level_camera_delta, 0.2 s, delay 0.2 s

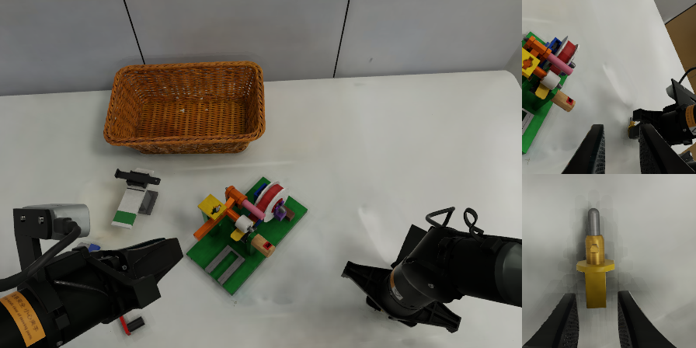R 193 652 158, 0 100 3, 88 2 -48, 21. L -103 411 155, 63 46 62, 72 -65 -24, 19. Camera 684, 0 85 52, 100 0 0

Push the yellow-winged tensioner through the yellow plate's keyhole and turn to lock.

R501514501500501500501 L500500500500500500499
